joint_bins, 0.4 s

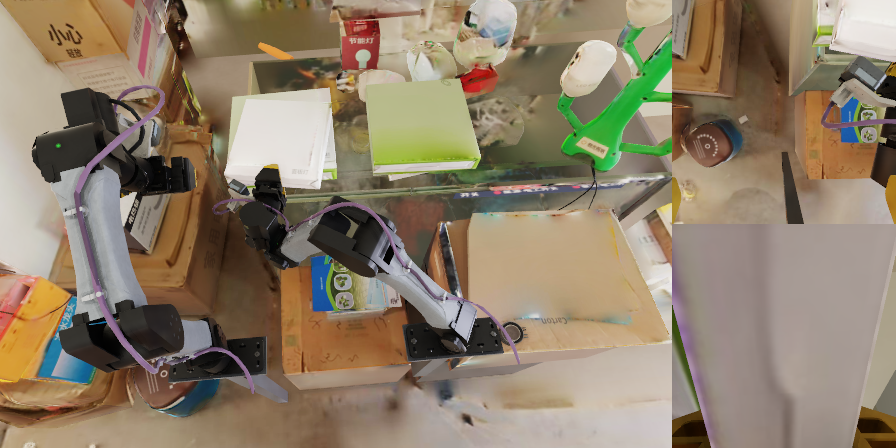R joints 60 139 80 62 72 -96, 399 112 126, 98 -21 2, -1 4 100, 36. L joints 13 78 96 -84 7 11, 274 303 296, 43 -3 -90, 0 -100 3, 93. Camera -168 -7 896, 47 -2 -88, -8 -100 -2

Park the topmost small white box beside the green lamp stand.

114 99 80 138 109 137 0 128 128 128 128 128 128 255
